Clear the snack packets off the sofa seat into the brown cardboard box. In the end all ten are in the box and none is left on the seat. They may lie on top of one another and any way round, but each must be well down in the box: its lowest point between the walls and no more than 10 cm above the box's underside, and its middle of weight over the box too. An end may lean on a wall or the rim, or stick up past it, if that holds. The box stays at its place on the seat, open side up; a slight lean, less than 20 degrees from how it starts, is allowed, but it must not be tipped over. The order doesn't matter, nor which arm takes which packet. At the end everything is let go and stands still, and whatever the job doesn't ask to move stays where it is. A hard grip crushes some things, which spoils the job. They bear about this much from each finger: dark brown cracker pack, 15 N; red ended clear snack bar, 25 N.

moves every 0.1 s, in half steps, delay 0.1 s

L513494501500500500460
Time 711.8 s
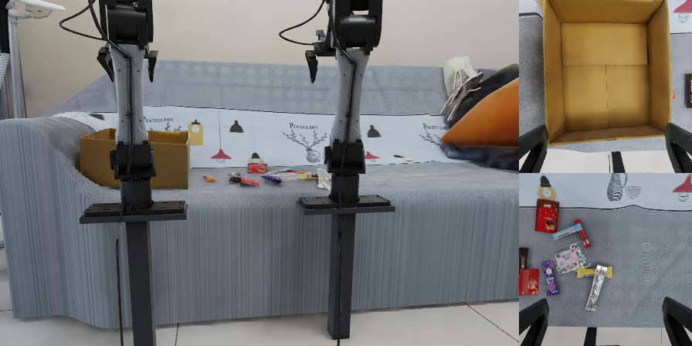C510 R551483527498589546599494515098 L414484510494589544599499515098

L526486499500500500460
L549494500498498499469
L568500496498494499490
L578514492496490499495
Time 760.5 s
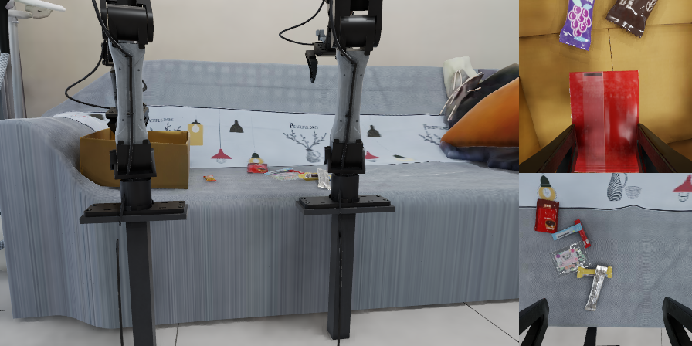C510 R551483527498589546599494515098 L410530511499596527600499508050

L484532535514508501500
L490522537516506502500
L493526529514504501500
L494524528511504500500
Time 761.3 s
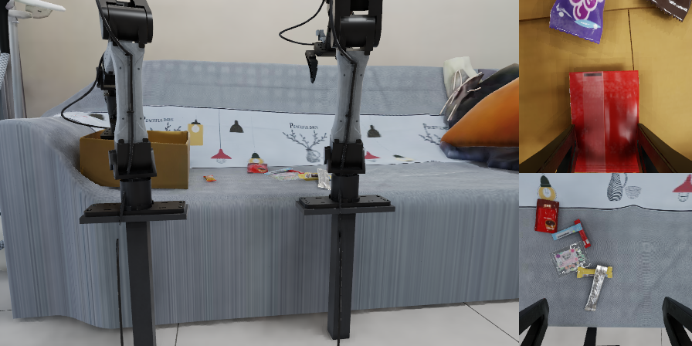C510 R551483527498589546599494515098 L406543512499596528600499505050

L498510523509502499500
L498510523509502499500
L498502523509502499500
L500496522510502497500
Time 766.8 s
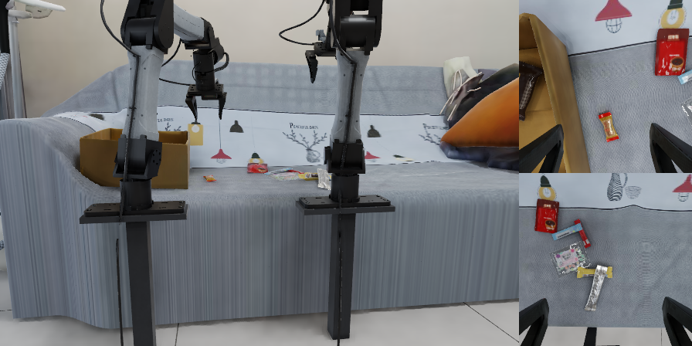C510 R551483527498589546599494515098 L462511543501592539600498501072

L542520536507488505500
L540522539507486505500
L542524542509484506500
L554528549509486506500
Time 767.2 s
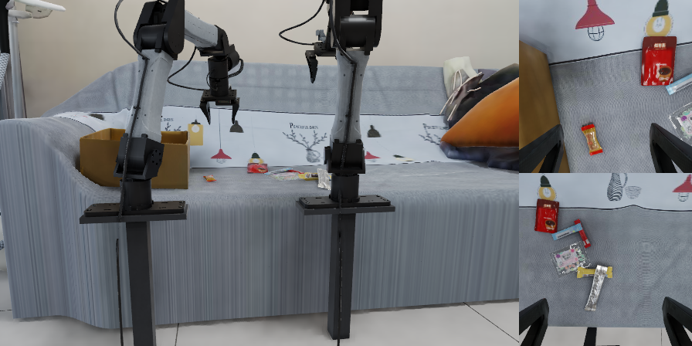C510 R551483527498589546599494515098 L471515549501592540600499502072

L541528538507488505500
L539532539507488505500
L538534541509486506500
L549540549510486506500
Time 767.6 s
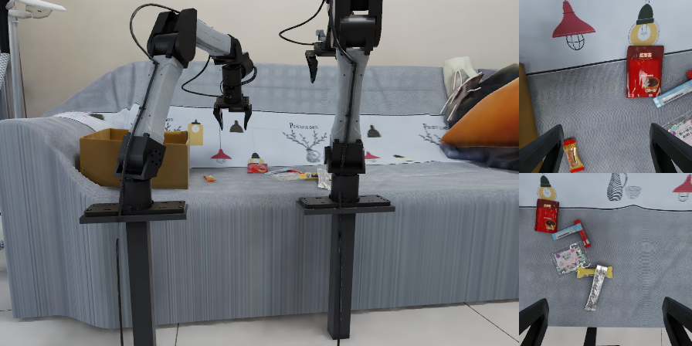C510 R551483527498589546599494515098 L480520554500591541600499502072

L539536537509488506500
L535542537507488505500
L530544540509486506500
L537548549509488504500
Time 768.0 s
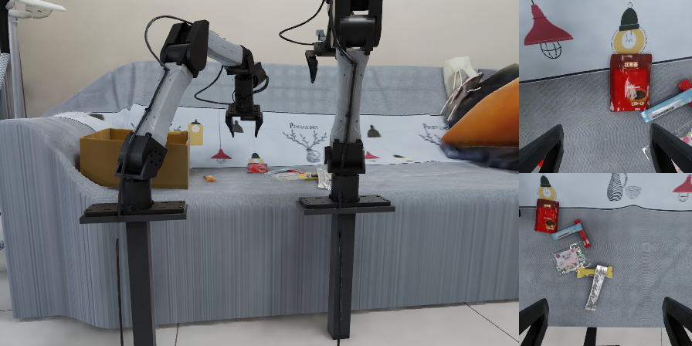C510 R551483527498589546599494515098 L489526560500591542600499503072

L531548536507488505500
L521546530507490505500
L511540526507488505500
L509534527509488506500
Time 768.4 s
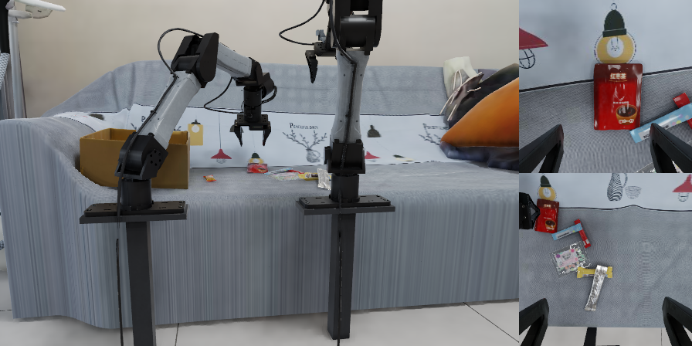C510 R551483527498589546599494515098 L495534564499590543600499504072

L507534526507490505500
L505532521507490505500
L502526518507490505500
L502522516507490505500
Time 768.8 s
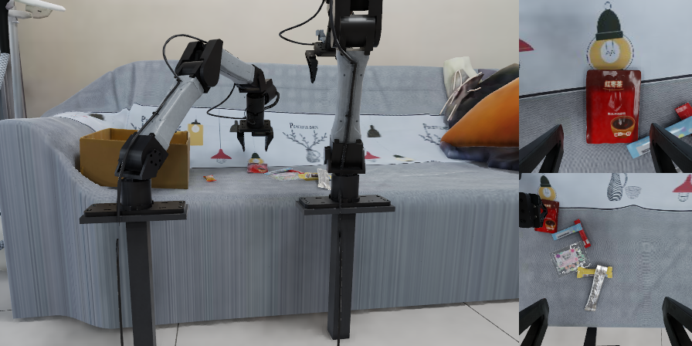C510 R551483527498589546599494515098 L496539567499590543600499504072

L502520516504492506500
L503522514504492506500
L499524513504492506500
L495524507503492508500
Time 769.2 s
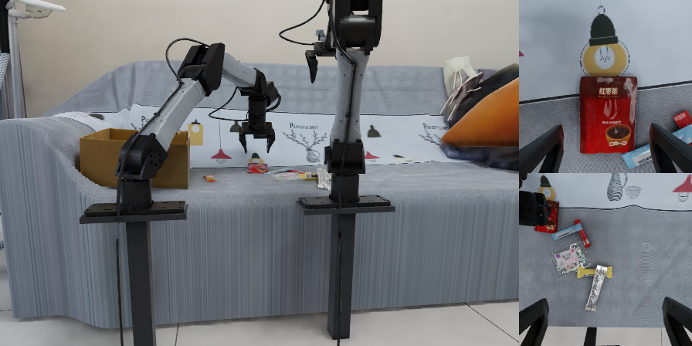C510 R551483527498589546599494515098 L498540569499590544600498504072

L495518507504490506500
L494516504504490506500
L494514504504492506500
L492514503502492507500
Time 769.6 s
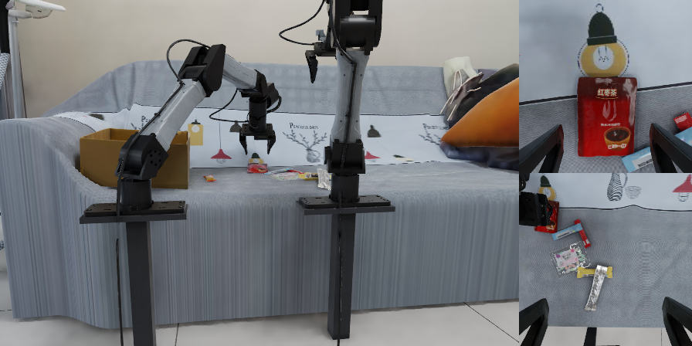C510 R551483527498589546599494515098 L498541569499589545600498505072

L490514503502492507500
L491514501502492507500
L494508500500494504500
L496502500
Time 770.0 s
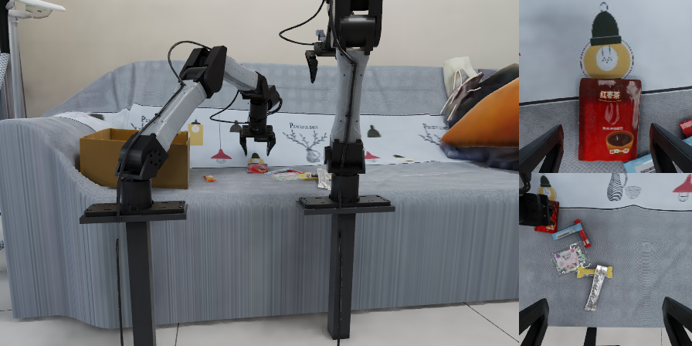C510 R551483527498589546599494515098 L498543570496589546600500507072

hold
hold
hold
hold
